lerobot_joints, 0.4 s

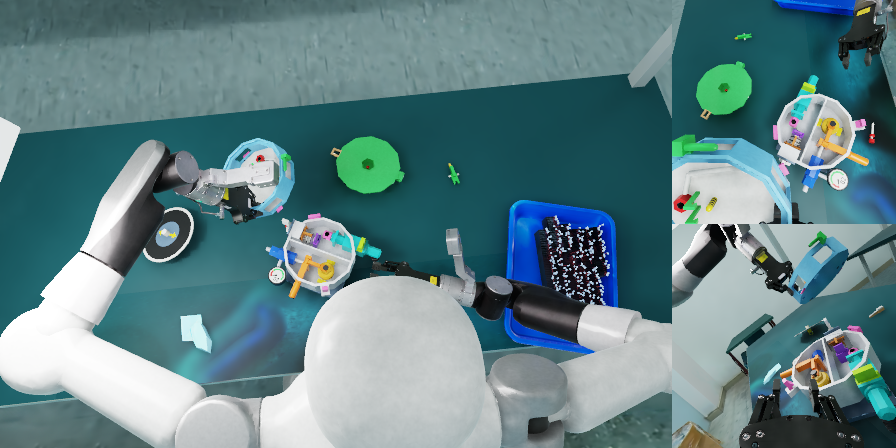R joints 41 70 -92 -111 87 -23 34, 301 -55 179, 32 95 1, 78 -26 -57, 34. L joints -103 59 102 -90 -36 23 -71, 447 198 249, 5 -46 -88, -100 3 -7, 11. Camera 8 51 1260, 36 -2 -93, -9 -100 -1
{"right_j1.pos": 40.7, "right_j2.pos": 70.4, "right_j3.pos": -92.0, "right_j4.pos": -111.1, "right_j5.pos": 86.7, "right_j6.pos": -22.8, "right_j7.pos": 34.2, "right_grip.pos": 48, "left_j1.pos": -103.0, "left_j2.pos": 59.1, "left_j3.pos": 102.3, "left_j4.pos": -90.3, "left_j5.pos": -36.1, "left_j6.pos": 23.3, "left_j7.pos": -70.7, "left_grip.pos": 16}

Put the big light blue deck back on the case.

{"right_j1.pos": 40.7, "right_j2.pos": 70.4, "right_j3.pos": -92.0, "right_j4.pos": -111.1, "right_j5.pos": 86.7, "right_j6.pos": -22.8, "right_j7.pos": 34.2, "right_grip.pos": 49, "left_j1.pos": -105.4, "left_j2.pos": 53.2, "left_j3.pos": 102.1, "left_j4.pos": -93.7, "left_j5.pos": -35.1, "left_j6.pos": 26.1, "left_j7.pos": -72.7, "left_grip.pos": 0}
